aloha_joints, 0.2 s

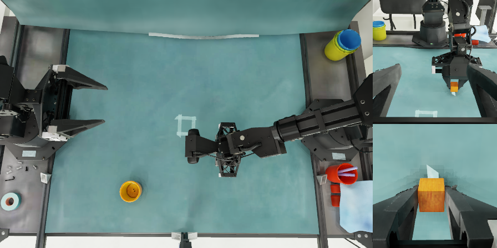R joints 12 14 27 1 49 12, -75 -120 33, -1 -1 -100, 100 -2 -1, 23. L joints -1 -57 67 -1 -9 0, -3 180 309, -1 -100 -4, -100 1 2, 66. Camera -146 3 788, 21 -1 -98, 1 -100 1
[-0.009, -0.986, 1.175, -0.021, -0.156, -0.001, 0.99, 0.209, 0.246, 0.477, 0.013, 0.854, 0.217, 0.35]

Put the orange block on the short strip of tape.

[-0.009, -0.986, 1.175, -0.021, -0.156, -0.001, 0.99, 0.216, 0.268, 0.487, 0.012, 0.825, 0.216, 0.00]
